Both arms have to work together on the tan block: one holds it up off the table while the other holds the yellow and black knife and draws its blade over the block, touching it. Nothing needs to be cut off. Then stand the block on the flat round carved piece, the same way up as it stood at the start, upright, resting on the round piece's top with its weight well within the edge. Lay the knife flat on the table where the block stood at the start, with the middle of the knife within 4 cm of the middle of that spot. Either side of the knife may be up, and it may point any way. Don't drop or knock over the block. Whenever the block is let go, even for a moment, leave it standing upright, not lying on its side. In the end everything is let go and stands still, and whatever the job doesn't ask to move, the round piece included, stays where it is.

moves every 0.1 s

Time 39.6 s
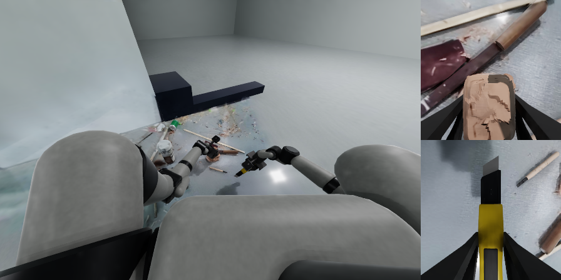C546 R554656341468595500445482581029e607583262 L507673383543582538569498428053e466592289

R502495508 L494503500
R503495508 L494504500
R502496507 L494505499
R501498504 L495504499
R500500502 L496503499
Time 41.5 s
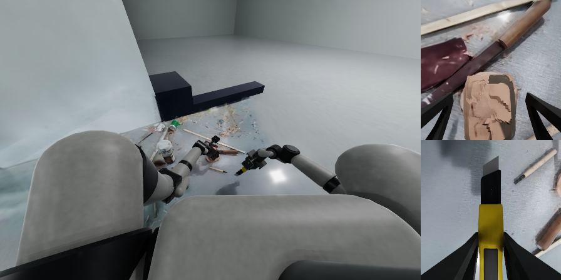C546 R554655343468595501444481581029e607583263 L506672383541582539569499428090e466592288

L498471499
R500500500498500501490 L499471500
R486503497497499501490 L498475497500499499500
R474506495497499501490 L498472494
R467507493497499501490 L500467495500498499500
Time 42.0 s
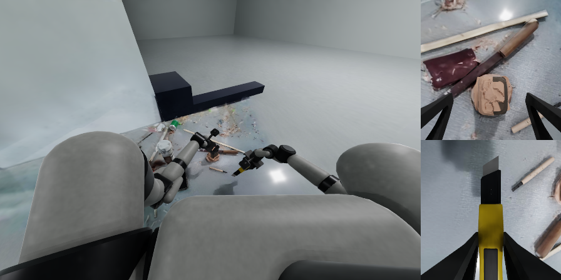C546 R549656342467594498444482581029e605585264 L504656383540582541571500430090e459593285

R467508494497499501490 L493472494500496499500
R465508494497499501490 L488477492500495499500
R463508494497500501490 L483483489499494500500
R478506496 L487491493499496500500
R479506497498500500490 L483493491500496499500
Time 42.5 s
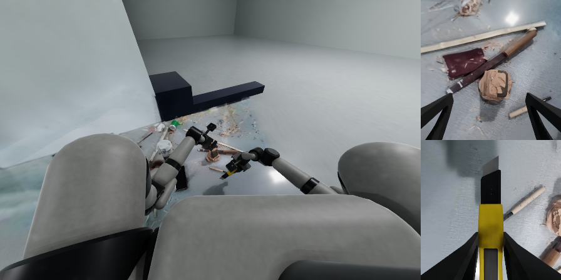C546 R533659339465594495443483581029e597591266 L499644381537581545576501435090e453594281

R474509496497500499490 L474493486500495498500
R464509492497499501490 L466493485500494499500
R476504495 L479499489499496500500
R481505496498500500490 L481499488499497500500
R476509495497500499490 L475495486499496499500
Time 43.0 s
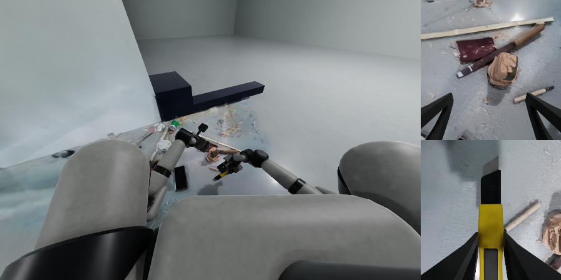C546 R521662337466594493443485581029e590595268 L486640375534580549581501442090e447596273

R466510492496499501490 L466494485500494499500
R476505495 L479500488499497499500
R480504497 L482501486498497499500
R475507496498500499490e485503509 L476496485499496498500
R466508492497499500490e480504511 L468493485500495499500
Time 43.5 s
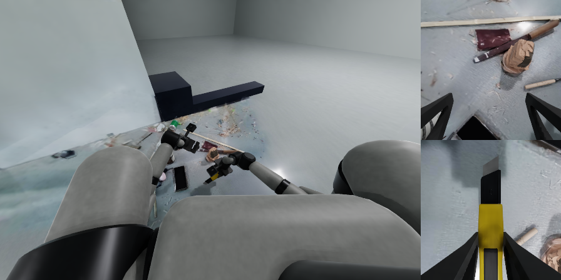C546 R507665334465593488442488580029e582598271 L471637370529580553587502450090e441597264

R478504497 L482499487
R479503501499500501490 L484500487499498498500
R474506499 L477496485499496498500
R466508494498499501490 L468495483499495499500
R475503495 L485498487
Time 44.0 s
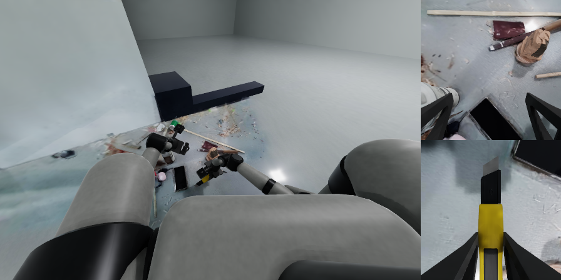C546 R495668332465592485440490580029e574600274 L457634365524579556590502457090e437598257

R481506497498500501490 L485499487499498498500
R480511497 L479496486499496498500
R477512496498500500490 L470495485499495499500
R481506496 L485498488
R488512498497500500490 L493498491499500498500
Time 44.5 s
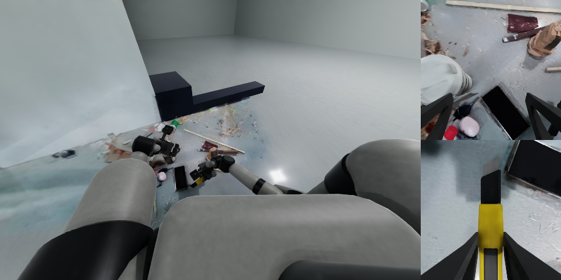C546 R487672331465592483440492580029e566601276 L446631359521579557593502463090e434598251

R493519498495501498490 L496495493499500498500
R494520498495500497490 L495494494
R492513501498499498490 L498495495500500498500
R493506503 L500498496e493496497
R497506502499500500490 L503500497e492495499
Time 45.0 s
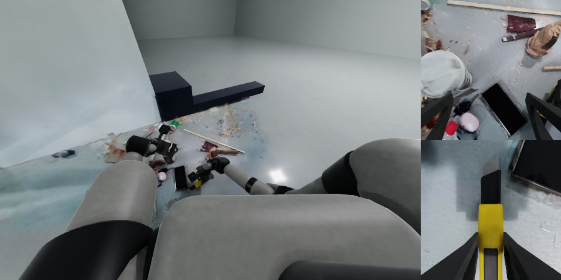C546 R484679330468592477440499580029e559600279 L444628357522579557593499464090e433597249

R499508501 L500500499
R500508500 L499498500
R498507500
R498507500 L501497500
R499507500 L501497500
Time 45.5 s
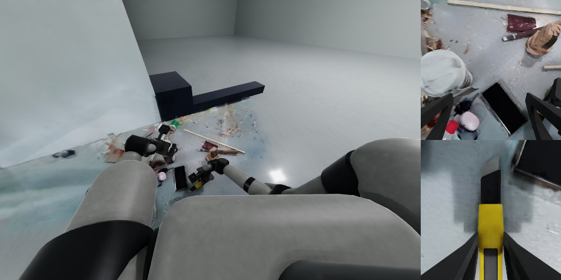C546 R485683330469592477441500580029e557600280 L444628357522579557593500464090e432596249

R498505500 L501497500
R498503501 L502498500
R498501501 L502498500e495497501
L502498500e495497501
hold
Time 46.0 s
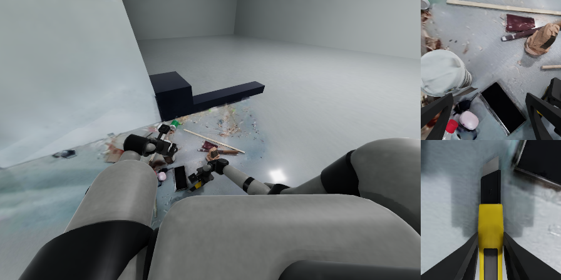C546 R485684330469592477441500580029e557600280 L444627357522579557593499464090e431595249

hold
hold
R500501500500500499523
R500501500499500499523
R500501499499500500520
hold
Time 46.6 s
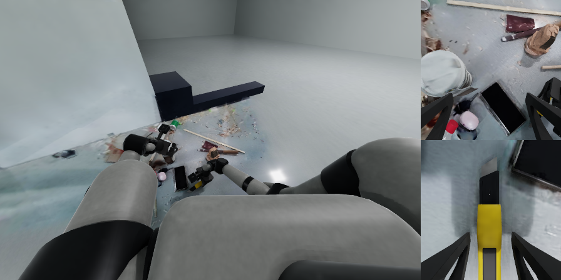C546 R484684330469592477440500580050e557599280 L444627357523579557593499464090e431595249

R502502498
R501502498
hold
R500489499502500501500
R500475499504500503500
R500464497507500506500
R503464494508500507500
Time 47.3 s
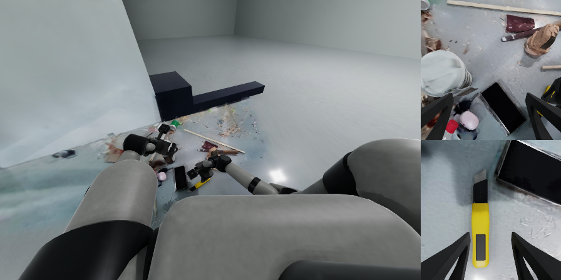C546 R483670333462592486440487579050e563600277 L444627357523579557593499464090e430595249

R505472493507500506500
R503478494506501504500
R501490495502501503500
R500499496
R500504496
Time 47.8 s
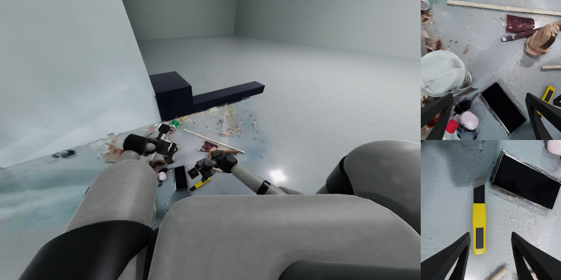C546 R484662331457590492441479578050e571601273 L444627357523579557593499464090e430595249

R500504498
R500503498
R499503498
R499502498
R500502499
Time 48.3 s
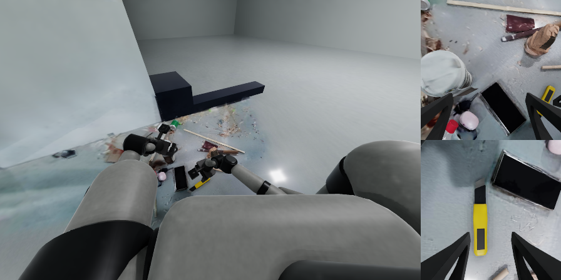C546 R484662331457590492442479578050e571601272 L444627357523579557593499464090e430595249

hold
hold
hold
hold
hold
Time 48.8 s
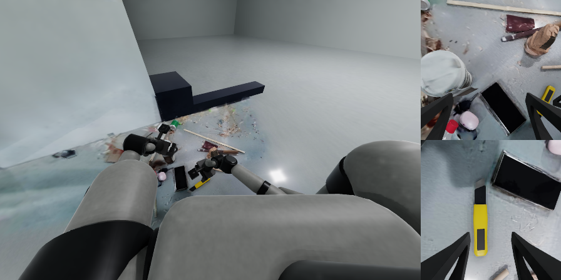C546 R484662331457590492442479578050e571601272 L444627357523579557593499464090e430595249

hold
hold
hold
hold
hold
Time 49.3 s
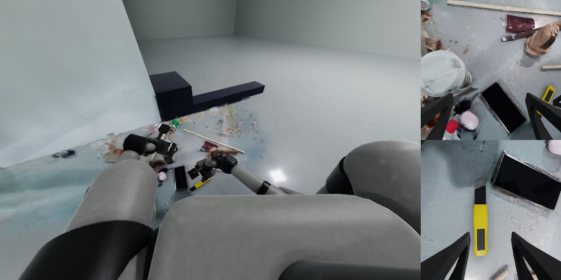C546 R484662331457590492442479578050e571601272 L444627357523579557593499464090e430595249

done
